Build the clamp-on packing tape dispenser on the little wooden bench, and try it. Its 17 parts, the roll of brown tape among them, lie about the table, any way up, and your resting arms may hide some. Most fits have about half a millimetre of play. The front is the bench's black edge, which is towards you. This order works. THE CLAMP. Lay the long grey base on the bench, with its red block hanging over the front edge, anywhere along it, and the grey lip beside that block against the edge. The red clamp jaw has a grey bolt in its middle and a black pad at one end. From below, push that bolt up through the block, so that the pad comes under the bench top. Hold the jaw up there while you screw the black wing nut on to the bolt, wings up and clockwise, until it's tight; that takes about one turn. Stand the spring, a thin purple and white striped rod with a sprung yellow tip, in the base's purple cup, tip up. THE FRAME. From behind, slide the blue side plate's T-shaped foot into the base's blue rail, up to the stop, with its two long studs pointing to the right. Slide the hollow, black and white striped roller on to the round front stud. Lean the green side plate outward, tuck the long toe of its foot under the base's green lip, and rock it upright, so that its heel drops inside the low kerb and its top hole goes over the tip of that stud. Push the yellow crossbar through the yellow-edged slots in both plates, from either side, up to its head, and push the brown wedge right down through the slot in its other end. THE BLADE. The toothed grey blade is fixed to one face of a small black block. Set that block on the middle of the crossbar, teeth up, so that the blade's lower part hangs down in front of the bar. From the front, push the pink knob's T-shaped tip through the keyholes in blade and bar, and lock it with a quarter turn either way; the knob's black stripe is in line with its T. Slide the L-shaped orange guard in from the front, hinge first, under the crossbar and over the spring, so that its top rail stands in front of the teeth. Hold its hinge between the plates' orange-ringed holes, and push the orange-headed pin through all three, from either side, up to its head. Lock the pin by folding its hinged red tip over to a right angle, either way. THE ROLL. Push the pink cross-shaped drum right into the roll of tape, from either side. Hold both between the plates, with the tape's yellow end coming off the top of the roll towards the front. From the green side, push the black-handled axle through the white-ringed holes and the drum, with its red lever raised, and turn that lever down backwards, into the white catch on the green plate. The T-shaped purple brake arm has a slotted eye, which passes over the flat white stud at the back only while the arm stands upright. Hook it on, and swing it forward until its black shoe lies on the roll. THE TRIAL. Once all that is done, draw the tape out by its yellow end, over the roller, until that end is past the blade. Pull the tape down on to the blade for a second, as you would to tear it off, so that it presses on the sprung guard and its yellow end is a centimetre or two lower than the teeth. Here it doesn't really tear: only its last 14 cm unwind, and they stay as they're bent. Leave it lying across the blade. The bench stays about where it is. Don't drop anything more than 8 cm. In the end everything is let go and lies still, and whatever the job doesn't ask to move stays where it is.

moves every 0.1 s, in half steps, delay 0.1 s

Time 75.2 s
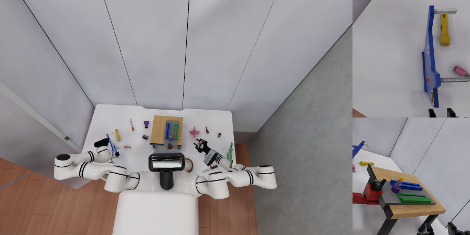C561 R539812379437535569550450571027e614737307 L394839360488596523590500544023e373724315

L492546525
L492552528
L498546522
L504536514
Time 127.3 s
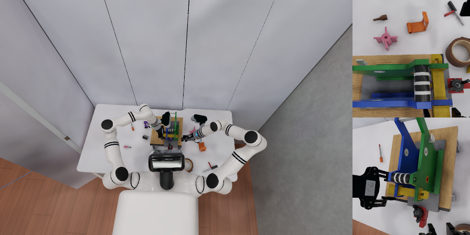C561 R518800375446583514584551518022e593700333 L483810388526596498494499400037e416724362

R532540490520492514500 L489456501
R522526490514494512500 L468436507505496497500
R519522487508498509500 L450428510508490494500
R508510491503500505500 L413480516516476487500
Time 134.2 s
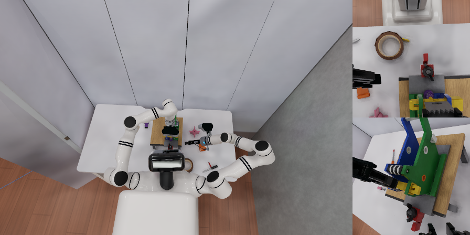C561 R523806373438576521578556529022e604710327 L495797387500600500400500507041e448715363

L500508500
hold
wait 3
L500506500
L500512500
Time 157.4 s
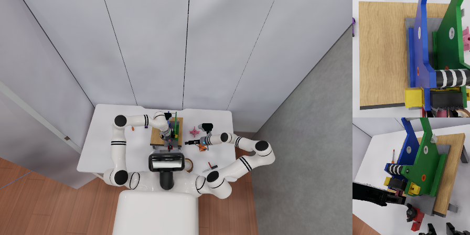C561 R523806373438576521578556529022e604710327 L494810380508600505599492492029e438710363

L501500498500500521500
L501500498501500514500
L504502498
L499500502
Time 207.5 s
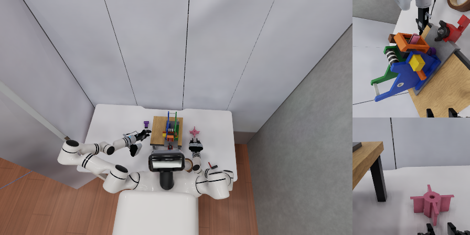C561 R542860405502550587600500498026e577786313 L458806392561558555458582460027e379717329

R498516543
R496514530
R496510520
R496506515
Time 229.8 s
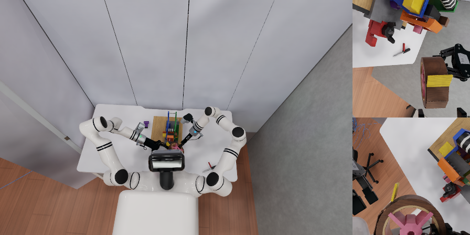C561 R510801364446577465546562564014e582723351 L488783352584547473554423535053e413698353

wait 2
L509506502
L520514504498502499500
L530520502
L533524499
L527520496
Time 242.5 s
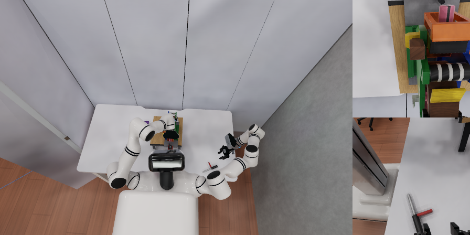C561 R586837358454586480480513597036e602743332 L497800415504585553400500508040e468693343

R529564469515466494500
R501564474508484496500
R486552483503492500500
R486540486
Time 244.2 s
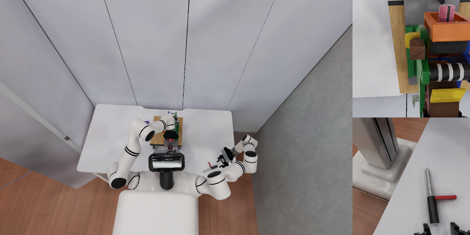C561 R583859350460589479464506593036e602752328 L497800415504585553400500508040e468693343

R481530492
R488522495
R493516496
R496508499
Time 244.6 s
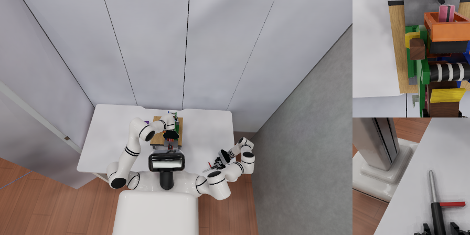C561 R580864349460589478463506593036e600755328 L497800415504585553400500508040e468693343

hold
hold
hold
R500500500500500500465
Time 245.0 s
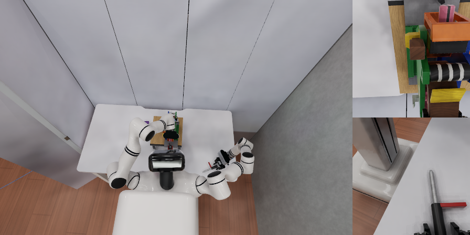C561 R580864349460589478464506593029e600756328 L497800415504585553400500508040e468693343

R500500500500500500465
R500500500500500500478
R500500500500500500485
R500500500500500500485
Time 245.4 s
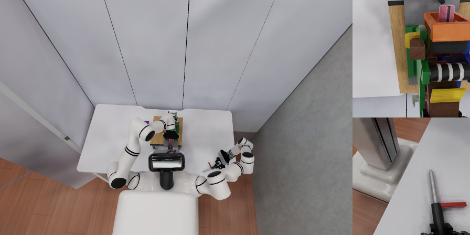C561 R580864349460589478464506593016e601754327 L497800415504585553400500508040e468693343

R500500500500500500485
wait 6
R500478500
R500456500
R501432511510504503490
R498418522520508507490
R488420539538520514490
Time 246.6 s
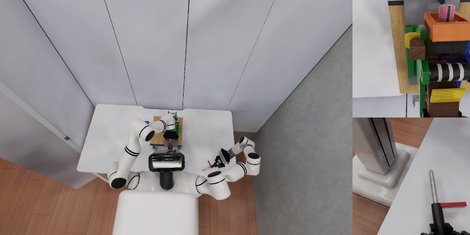C561 R577852351456588485465499594016e607747320 L497800415504585553400500508040e468693343

R478428557551528520490
R471436559553532521490
R464442564550532521490
R455442572541530516490
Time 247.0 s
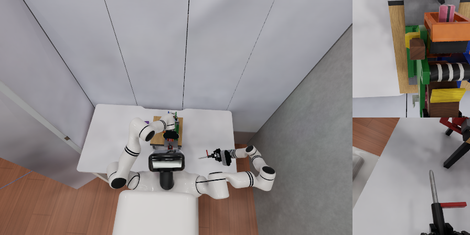C561 R569837366444577530487457589016e614740302 L497800415504585553400500508040e468693343

R448444581535528511490
R439438595529522506490
R437442596521518500490
R434436607518508494490
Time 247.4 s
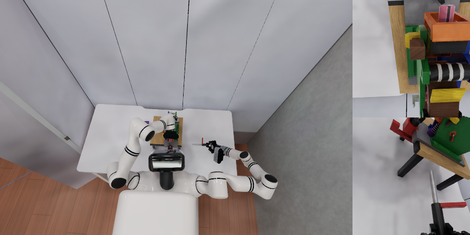C561 R557827384448567553506441580016e614738301 L497800415504585553400500508040e468693343

R433430614516504493490
R434428609515500492490
R434428601514498493490
R433438583511498496490
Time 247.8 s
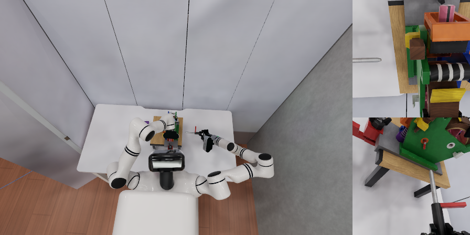C561 R545817402454566558506436577016e609727322 L497800415504585553400500508040e468693343

R433450564510498498490
R441468536506498500490
R443480518
R466490506
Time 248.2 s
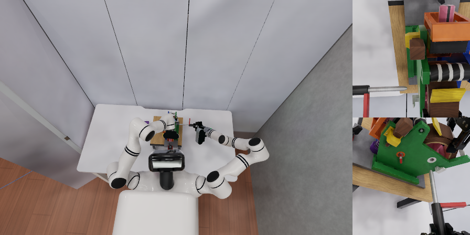C561 R535812410455565561505434575016e601719335 L497800415504585553400500508040e468693343

R483492504
R496496502
R497496500
R499496502
R499496502
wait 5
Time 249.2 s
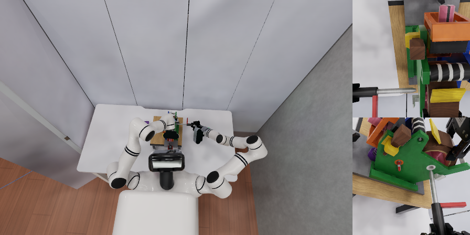C561 R533811410454565561505434575017e599718337 L497800415504585553400500508040e468693343

hold
R493500499500498503507
R487498500500496503500
R494506498
R496504499
R497502500
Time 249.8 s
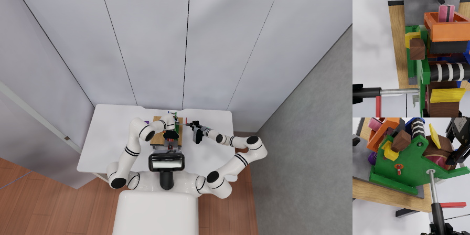C561 R531810410452564560504434575017e599719337 L497800415504585553400500508040e468693343

R496502502
R492502501
R486500501
R489500501
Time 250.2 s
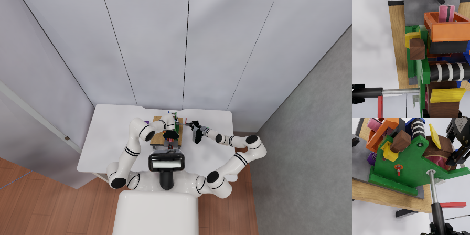C561 R530810411452564560505433575017e598719338 L497800415504585553400500508040e468693343

R491500498
R496502499
R493502499
R493502499
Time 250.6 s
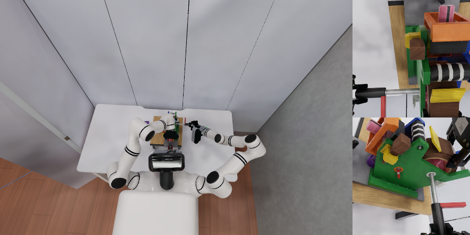C561 R529810411452564560505434575017e597718339 L497800415504585553400500508040e468693343

R490500499
R487500500
R483500499
R486500498
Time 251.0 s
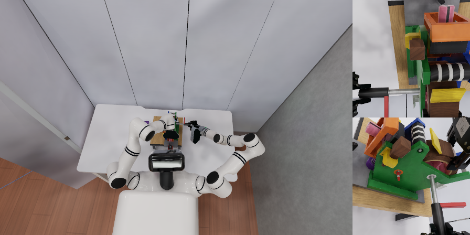C561 R527810411452564560505434575017e596718340 L497800415504585553400500508040e468693343

R492500501
R496502499
hold
hold
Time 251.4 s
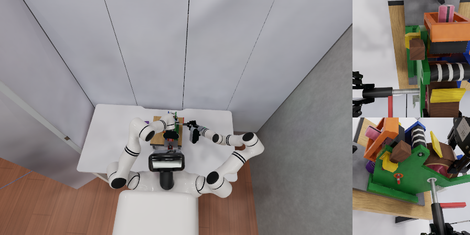C561 R526810411452564560505433575017e595718341 L497800415504585553400500508040e468693343

hold
R494502500
R489502501
R484500500
R483500499500498503500
R486500498
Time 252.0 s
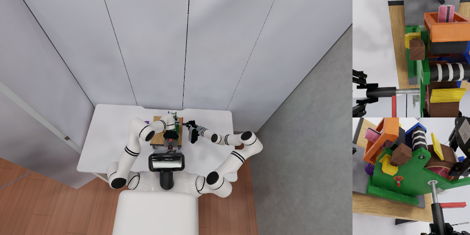C561 R523810411451563560504433574017e593718342 L497800415504585553400500508040e468693343

R490502499
R489502501
R484500500
R484500500
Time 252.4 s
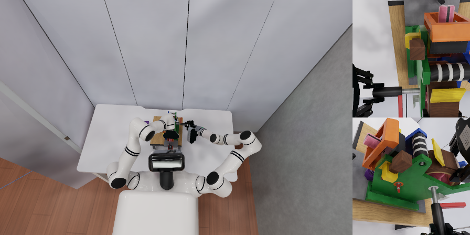C561 R521811411451563560505433574017e592718343 L497800415504585553400500508040e468693343

R487500500
R487500500
R484500500
R483500499
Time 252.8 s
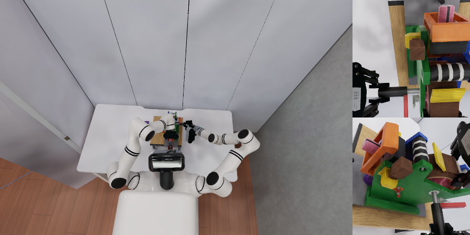C561 R519811411451563560505433575017e590718345 L497800415504585553400500508040e468693343

R487500500
R493500499
R494500500
R494500500
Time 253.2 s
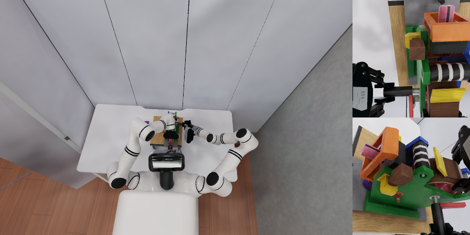C561 R517811411451563560505434575017e588717346 L497800415504585553400500508040e468693343

R490500499
R487500500
R484500500
R484500500
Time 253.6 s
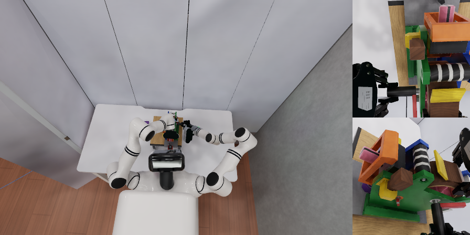C561 R515811412451563560505433575017e587717347 L497800415504585553400500508040e468693343

R490500499
hold
hold
hold
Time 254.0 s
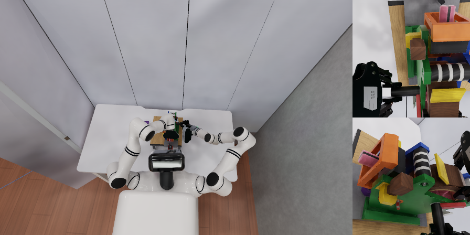C561 R514811412451564560505434575017e585716348 L497800415504585553400500508040e468693343

hold
R498500499497500500500
R500500500494500500500
R500500500489500501500
R500500500486500501500
R500500500486500501500
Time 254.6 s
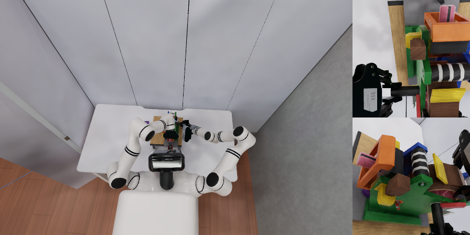C561 R514811412451567556505438579017e584715348 L497800415504585553400499508040e468693343

R500500500486500501500
R498498499486500501500
R500498497486500501500
R498498499486500501500
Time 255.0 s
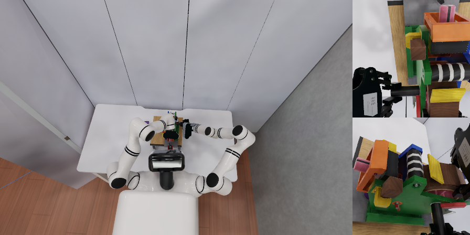C561 R514811412450571549506446584017e582712348 L497800415504585553400499508040e468693343

R498498499484500500500
R498498499484500500500
R498498499486500501500
R498498499486500501500
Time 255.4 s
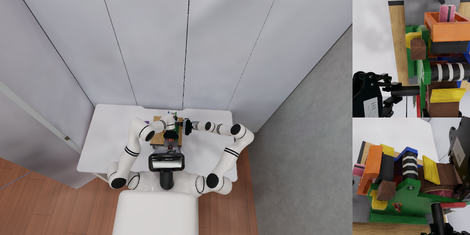C561 R514811411450576542506455589017e580709349 L497800415504585553400500508040e468693343

R498500499485500503500
R498498499485500503500
R498498499483500501500
R498498499484500500500
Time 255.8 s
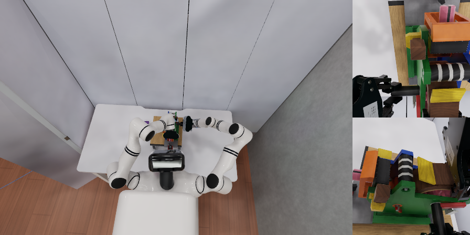C561 R514811411449579533506464593017e578709350 L497800415504585553400500508040e468693343

R497498500484500500500
R498498499483500501500
R498498499485500503500
R498498499485500503500
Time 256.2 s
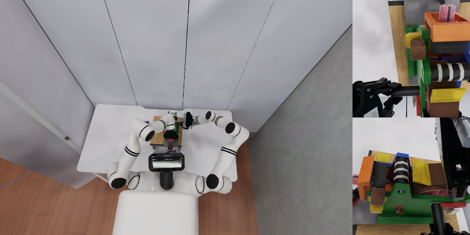C561 R514811411449582525506475597017e574710352 L497800415504585553400500508040e468693343

R497500497483502501500
R497500497483502501500
R497498500486500501500
R498498499486500501500
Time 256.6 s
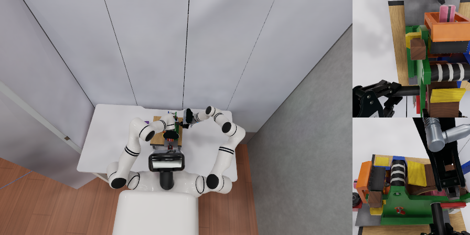C561 R514811411448584516506485599017e571714354 L497800415504585553400500508040e468693343

R498498499485500503500
R498498499485500503500
R497500497486502501500
R496500499487502503500
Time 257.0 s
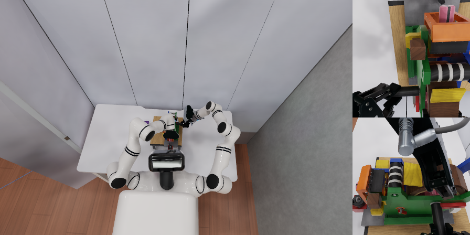C561 R514811411448585508506495600017e566719357 L497800415504585553400500508040e468693343

R497498497489500501500
R497500497489500501500
R498500499490500502500
R497500497490502502500
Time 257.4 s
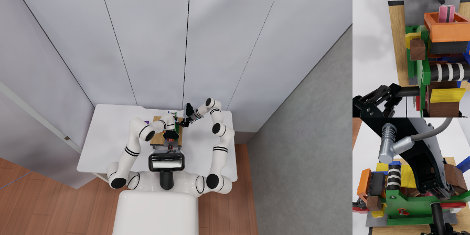C561 R514811411448585501506502600017e561726359 L497800415504585553400500508040e468693343

R497500497492502501500
R495500496
R497500497
hold
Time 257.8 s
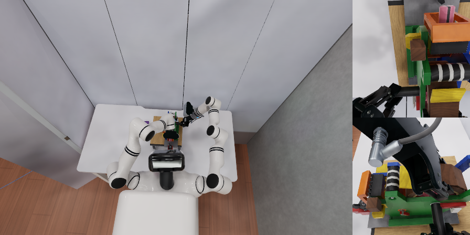C561 R514811411448585499506505600017e556733359 L497800415504585553400500508040e468693343

hold
hold
hold
R498498499499500502514 L500500500502500501515
